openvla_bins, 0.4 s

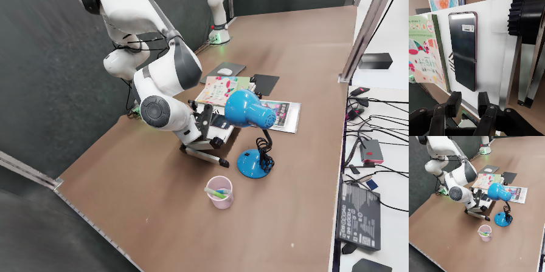R -41 -71 726, 18 -5 98, -21 97 9, 28. Camera 642, -21 -65 -73

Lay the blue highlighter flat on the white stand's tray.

107 115 84 128 128 128 113
